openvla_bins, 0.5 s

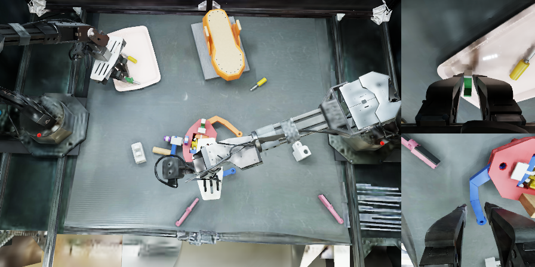R 29 114 861, 0 29 96, -6 -96 28, 22. L -241 -178 1003, 22 37 90, 33 -90 28, 11. Camera 937, 1 -28 -96

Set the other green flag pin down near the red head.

128 128 128 128 128 128 79 162 138 110 124 142 190 0
